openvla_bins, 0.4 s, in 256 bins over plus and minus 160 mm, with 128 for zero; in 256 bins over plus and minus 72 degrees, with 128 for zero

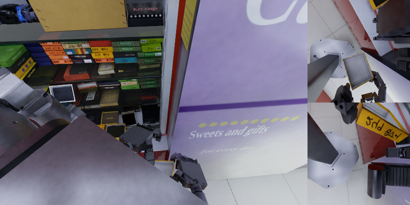R 99 354 702, -50 65 57, -46 35 -81, 90, tips -58 -44 148, -98 -162 147, -56 -154 142, -6 -90 64. L -19 219 654, 23 89 40, 6 -42 91, 121, tips -60 51 145, -92 187 128, -70 213 122, -11 105 32. Base. Head 34 49. Camera 879, 0 -66 -75

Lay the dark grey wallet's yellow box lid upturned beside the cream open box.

128 128 128 128 128 128 181 128 128 128 128 128 128 128 128 128 128 128 128 133 139 137 128 127 127 244 128 128 128 128 128 128 128 128 128 128 128 128 128 128 128 128 128
